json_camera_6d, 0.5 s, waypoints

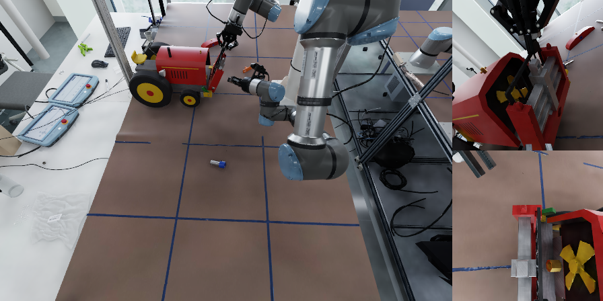R -22 -540 1268, -40 68 61, -92 -29 -28, 4. L 25 -364 1198, -64 -37 67, 69 12 72, 16. Camera 1009, 0 -56 -83
{"right": {"position": [-0.022, -0.540, 1.268], "rotation": [0.017, 0.670, -0.743, -0.915, -0.289, -0.281], "gripper": 0.004}, "left": {"position": [0.025, -0.364, 1.198], "rotation": [0.350, -0.919, -0.179, 0.685, 0.121, 0.718], "gripper": 0.016}}

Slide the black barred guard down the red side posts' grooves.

{"right": {"position": [-0.028, -0.533, 1.280], "rotation": [0.012, 0.668, -0.744, -0.917, -0.290, -0.275], "gripper": 0.000}, "left": {"position": [0.025, -0.363, 1.198], "rotation": [0.351, -0.919, -0.183, 0.683, 0.117, 0.721], "gripper": 0.016}}
